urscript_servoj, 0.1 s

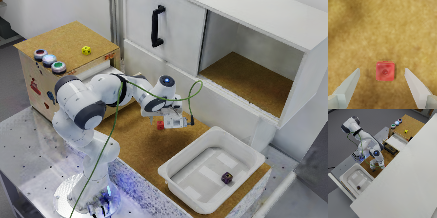R joints 15 -29 -27 -157 0 137 -15, -33 -390 43, 22 -15 -96, -62 -79 -2, 80. Camera -920 620 1294, 49 -58 -65, -73 -68 5
servoj([0.2601, -0.5012, -0.4680, -2.7444, 0.0054, 2.3888, -0.2692])
rq_move(0)

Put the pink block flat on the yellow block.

servoj([0.2792, -0.4470, -0.4895, -2.7681, 0.0221, 2.4772, -0.2975])
